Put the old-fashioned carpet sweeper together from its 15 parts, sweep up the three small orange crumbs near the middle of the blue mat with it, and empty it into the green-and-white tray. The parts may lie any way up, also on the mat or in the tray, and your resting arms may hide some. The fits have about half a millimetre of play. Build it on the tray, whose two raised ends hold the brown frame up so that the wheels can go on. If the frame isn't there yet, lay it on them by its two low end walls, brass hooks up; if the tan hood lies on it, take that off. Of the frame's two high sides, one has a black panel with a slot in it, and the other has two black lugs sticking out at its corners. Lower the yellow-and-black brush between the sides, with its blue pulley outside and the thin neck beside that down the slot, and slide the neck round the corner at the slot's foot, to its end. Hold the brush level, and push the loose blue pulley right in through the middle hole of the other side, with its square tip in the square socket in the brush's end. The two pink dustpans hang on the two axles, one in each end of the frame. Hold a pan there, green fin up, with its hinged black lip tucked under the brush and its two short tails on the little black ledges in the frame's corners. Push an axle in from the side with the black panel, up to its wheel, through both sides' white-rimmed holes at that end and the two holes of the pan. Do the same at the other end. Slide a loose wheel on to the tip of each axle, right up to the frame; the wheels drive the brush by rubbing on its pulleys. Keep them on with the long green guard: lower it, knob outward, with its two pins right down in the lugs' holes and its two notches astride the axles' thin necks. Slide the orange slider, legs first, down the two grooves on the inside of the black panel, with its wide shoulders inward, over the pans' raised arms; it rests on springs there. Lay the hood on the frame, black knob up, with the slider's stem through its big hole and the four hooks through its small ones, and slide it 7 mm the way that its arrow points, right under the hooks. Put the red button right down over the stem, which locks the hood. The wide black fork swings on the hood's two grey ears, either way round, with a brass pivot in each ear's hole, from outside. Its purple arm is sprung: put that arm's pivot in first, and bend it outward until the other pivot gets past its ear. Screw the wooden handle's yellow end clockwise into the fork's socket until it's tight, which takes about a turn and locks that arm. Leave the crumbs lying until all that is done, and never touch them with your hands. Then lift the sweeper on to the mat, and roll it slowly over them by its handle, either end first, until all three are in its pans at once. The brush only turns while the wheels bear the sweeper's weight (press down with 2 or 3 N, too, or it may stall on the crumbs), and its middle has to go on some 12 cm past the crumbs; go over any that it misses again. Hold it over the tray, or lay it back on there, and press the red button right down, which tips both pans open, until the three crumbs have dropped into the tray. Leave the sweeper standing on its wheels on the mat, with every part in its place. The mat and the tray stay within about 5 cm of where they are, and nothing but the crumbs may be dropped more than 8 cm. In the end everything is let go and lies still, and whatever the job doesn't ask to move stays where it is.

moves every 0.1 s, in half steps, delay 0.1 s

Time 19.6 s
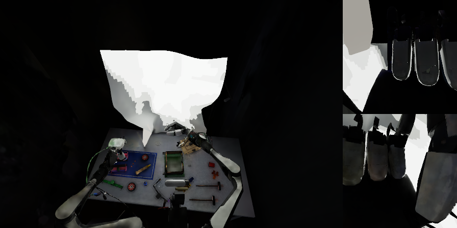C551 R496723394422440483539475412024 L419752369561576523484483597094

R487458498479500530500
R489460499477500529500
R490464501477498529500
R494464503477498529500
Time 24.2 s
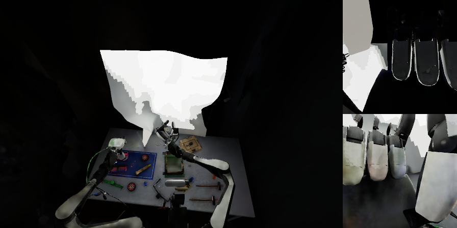C551 R501726413541510591591490460024 L419752369561576523484483597094

R474556480469498523500
R471556475469498520500
R469556472469498520500
R468558467469498520500
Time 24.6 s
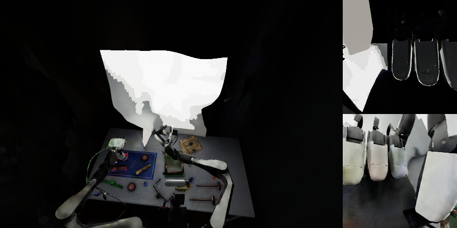C551 R497737410537536586592496462024 L419752369561576523484483597094

R466558463468498518500
R465558459468496518500
R474532472481496512500
R476532471483498510500
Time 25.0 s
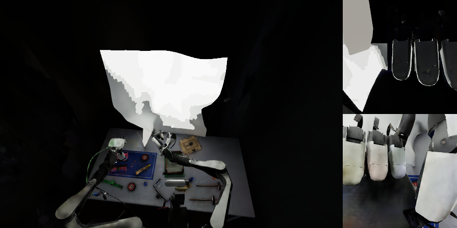C551 R491749403529559575593500464024 L419752369561576523484483597094

R472542463475500514500
R477534469480498510500
R469534463481496509500
R469540457475498512500
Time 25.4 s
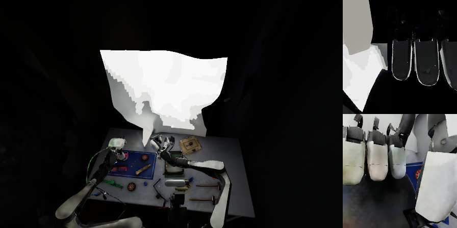C551 R487756397524571566593503463024 L419752369561576523484483597094

R474534462480498510500
R471534456480496510500
R468538450475496512500
R471534453477496510500
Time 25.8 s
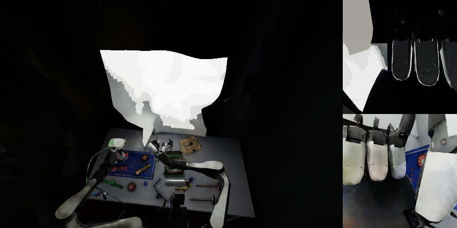C551 R483762391518581555593504463024 L419752369561576523484483597094

R468532450477496507500
R467532443476496509500
R467528446478496509500
R466526442480496508500
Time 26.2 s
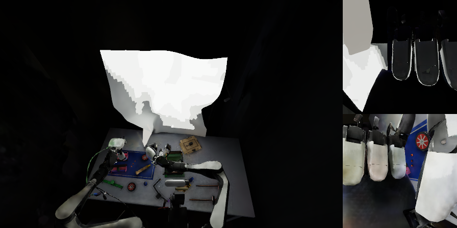C551 R477769381512591541593504464024 L419752369561576523484483597094

R468530438477496507500
R468530435476496509500
R468526432477494507500
R468524432478494506500
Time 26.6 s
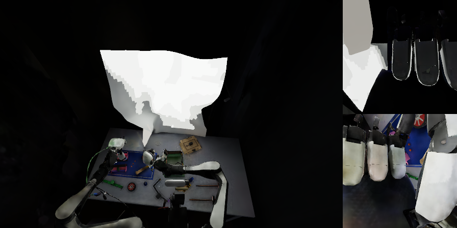C551 R472775370506596526593504465024 L419752369561576523484483597094

R468524429477494507500
R478516452484496503500
R481512452486494502500
R477512442483494505500
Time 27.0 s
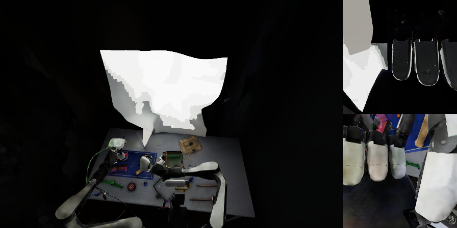C551 R467779359502599512594502467024 L419752369561576523484483597094

R472514431480494505500
R480510451487494504500
R480508448487494504500
R480508440484494503500
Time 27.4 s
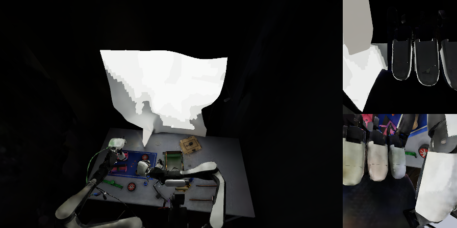C551 R462781347498600501596502471024 L419752369561576523484483597094

R479510432483492502500
R483506448489494502500
R484504455491494502500
R489502461493494501500
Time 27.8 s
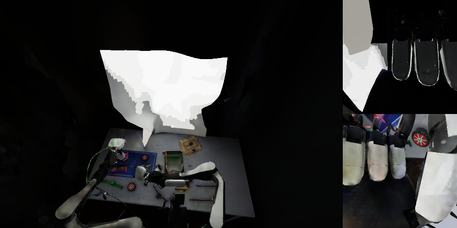C551 R459782337497600491596501473024 L419752369561576523484483597094

R490502466493494501500
R490502468493496501500
R493502474493496501500
R494502478
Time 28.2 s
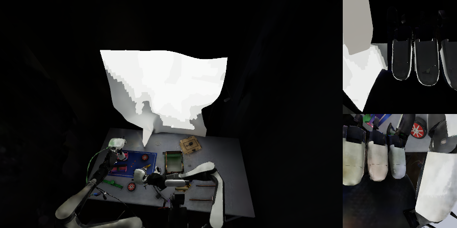C551 R458783332497599487597500476024 L419752369561576523484483597094

R497502481
R497502481497498500500
R495502480496496501500
R495500483
